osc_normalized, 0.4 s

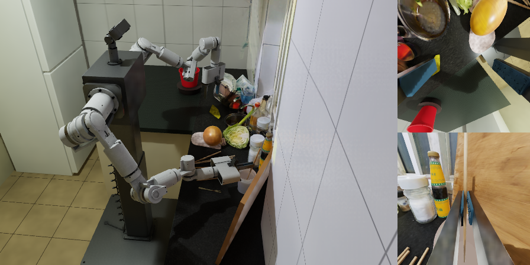R 641 -95 157, 91 40 -4, 40 -92 0, 5. L 410 421 260, -7 -2 -100, -64 -77 6, 94. Camera 514 -1314 1165, -9 82 -56, 99 10 0

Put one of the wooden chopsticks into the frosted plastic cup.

[-0.002, -0.003, -0.024, -0.009, -0.003, -0.007, 0.54, 0.000, 0.000, 0.000, 0.000, 0.000, 0.000, -1.00]
